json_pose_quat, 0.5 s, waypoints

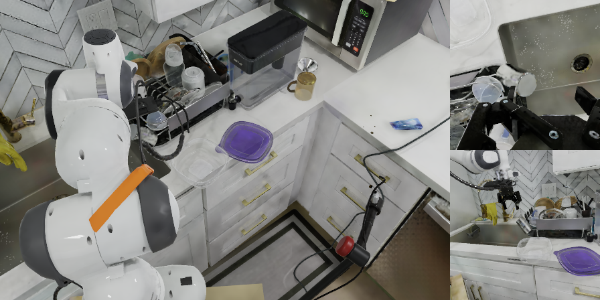R 497 102 194, 12 7 -99, -40 92 2, 89. Camera -263 -153 1026, 62 -4 -78, -6 -100 0
{"arm": {"position": [0.497, 0.102, 0.194], "rotation": [0.066, -0.204, 0.976, 0.022], "gripper": 0.089}}

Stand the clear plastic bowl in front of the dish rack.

{"arm": {"position": [0.497, -0.100, 0.157], "rotation": [0.009, -0.367, 0.930, 0.002]}}
